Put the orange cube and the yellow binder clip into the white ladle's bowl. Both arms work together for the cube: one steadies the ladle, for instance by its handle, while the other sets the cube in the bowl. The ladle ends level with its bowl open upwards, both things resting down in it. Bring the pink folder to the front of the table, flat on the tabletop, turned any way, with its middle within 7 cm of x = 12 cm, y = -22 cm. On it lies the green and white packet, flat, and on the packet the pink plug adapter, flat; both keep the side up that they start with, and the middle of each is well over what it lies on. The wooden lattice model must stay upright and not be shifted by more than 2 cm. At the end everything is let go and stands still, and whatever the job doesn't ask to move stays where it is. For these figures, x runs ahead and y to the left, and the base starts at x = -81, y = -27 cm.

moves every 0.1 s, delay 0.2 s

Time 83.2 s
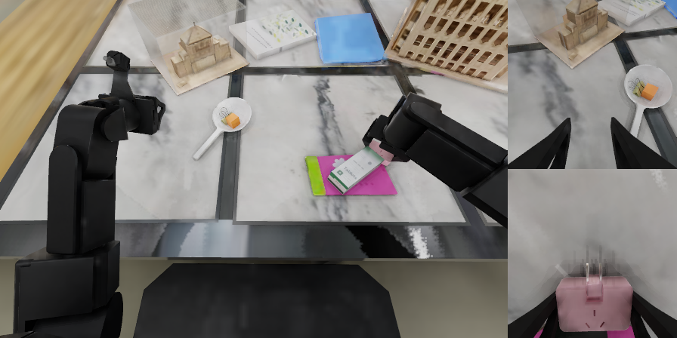C560 R582626336510599512580499440065e614567273 L442592346515556581598500482041e422602239

R500451501503499499500
R498459501504495499500
R496473500504491499500e513472505
R494486493501483500500e514477499
R496484493502476498500
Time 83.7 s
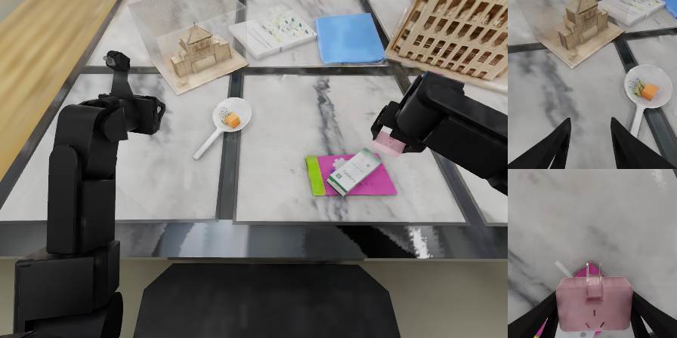C560 R580614333508599511583500444065e619558275 L442592346515556581598500482041e422602239

R497485492503475499500
R494489488502473500500
R492492485502472500500
R492495482501473500500e516479490
R491497481501473500500e514478492
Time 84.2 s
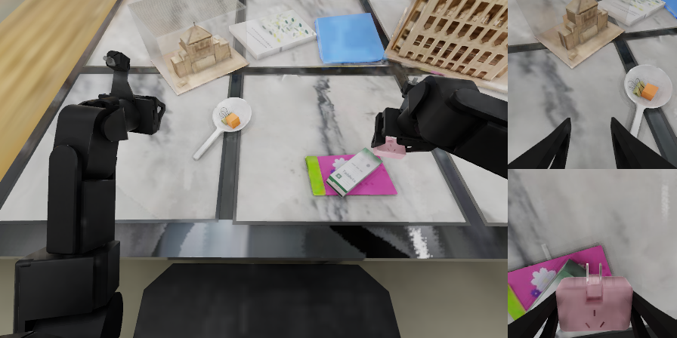C560 R576609328503599515599499488065e626550271 L442592346515556581598500482041e422602239

R493494483501472499500
R492490487502473500500
R492493486502474500500
R493495487502476500500
R495494490502479500500
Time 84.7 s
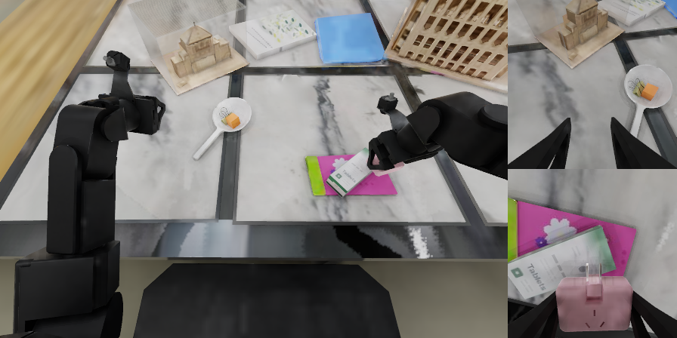C560 R570611317494599511592501539065e632543267 L442592346515556581598500482041e422602239

R497493495503485499500
R498493498503490499500
R499494500502495500500
R501494503
R502494505
